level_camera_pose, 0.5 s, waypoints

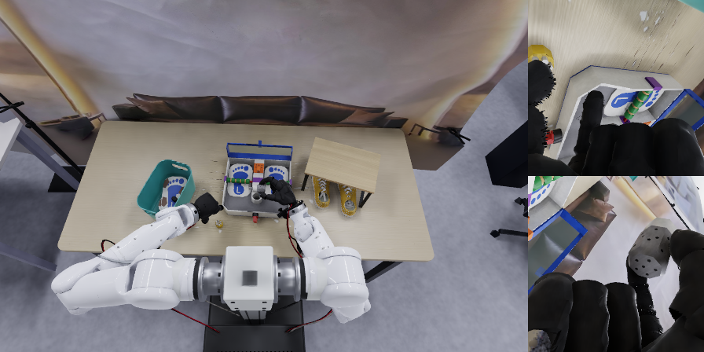R -1 1087 556, -100 -8 2, -2 2 -100, 27, tips -43 -127 196, -22 -158 195, -42 -128 96, -29 -131 86, -8 -124 84. L -213 1177 488, 2 100 -2, 54 0 84, 38, tips -22 128 202, -14 171 188, -28 134 93, -16 135 89, 2 128 78. Camera 1279, 1 87 49, 100 -1 0
R500772389400492502498502400027t500500500i500500500m500500500r500500500l500500500 L447794372502600498554500584038t500500500i500500500m500500500r500500500l500500500

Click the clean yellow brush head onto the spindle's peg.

R500772389400492502498502400000 L454806368500600500561500579040t501501500i500499500
